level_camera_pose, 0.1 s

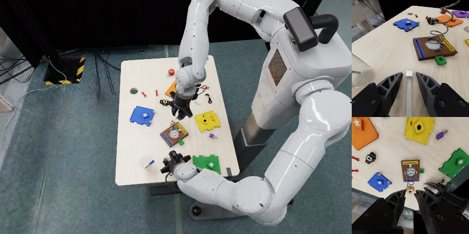R -6 887 519, -21 97 -14, 55 0 -83, 25. L -35 1052 383, -33 71 62, 88 1 47, 31. Camera 1071, 0 86 50, 100 0 0
R499722380479597486555500417025 L491763346467571562588501547031

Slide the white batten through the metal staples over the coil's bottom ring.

R499722380479597486555500417024 L491764346467571562588500547032
